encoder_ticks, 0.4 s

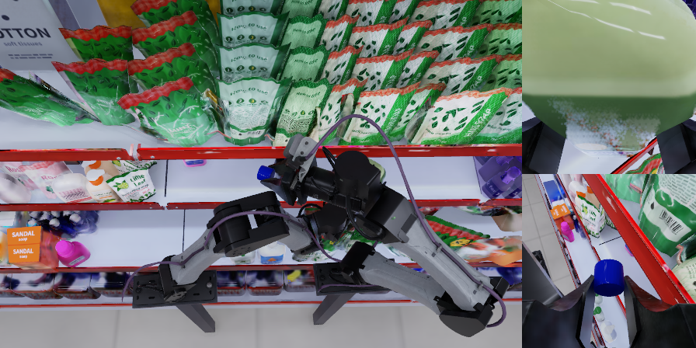R joints 48 39 58 -30 -14 -4, 145 -14 348, 47 86 -19, 88 -47 3, 29. L joints -77 126 60 73 -37 1, 225 -272 130, 77 -63 9, -63 -77 6, 83. Camera -232 28 1178, 42 -3 -91, -7 -100 0
2589,2496,2706,1711,1892,2001,29,1173,3481,2727,2878,1622,2056,83

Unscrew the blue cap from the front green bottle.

2525,2406,2602,1915,1802,2012,0,1206,3544,2887,2815,1782,2094,42
